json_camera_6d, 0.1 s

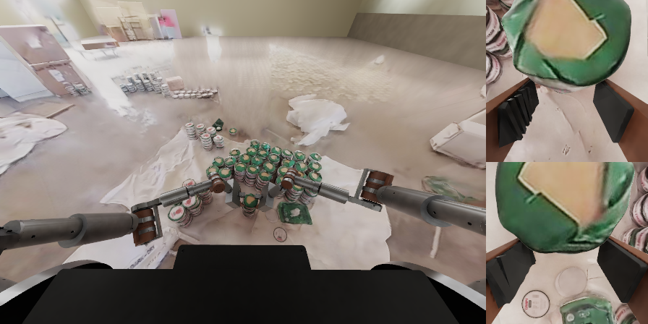R 95 250 841, -39 53 75, 27 -72 64, 59. L -6 242 853, 48 59 65, -1 74 -67, 53. Base. Camera 964, 1 -67 -75
{"right": {"position": [0.095, 0.250, 0.841], "rotation": [-0.883, -0.449, -0.138, 0.265, -0.719, 0.642], "gripper": 0.059}, "left": {"position": [-0.006, 0.242, 0.853], "rotation": [0.877, -0.317, -0.362, -0.007, 0.744, -0.668], "gripper": 0.053}, "base": [0.000, 0.000, 0.000]}

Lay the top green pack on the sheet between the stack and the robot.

{"right": {"position": [0.094, 0.248, 0.839], "rotation": [-0.877, -0.456, -0.149, 0.265, -0.720, 0.641], "gripper": 0.051}, "left": {"position": [-0.005, 0.239, 0.850], "rotation": [0.871, -0.325, -0.368, -0.004, 0.745, -0.668], "gripper": 0.051}, "base": [0.000, 0.000, 0.000]}
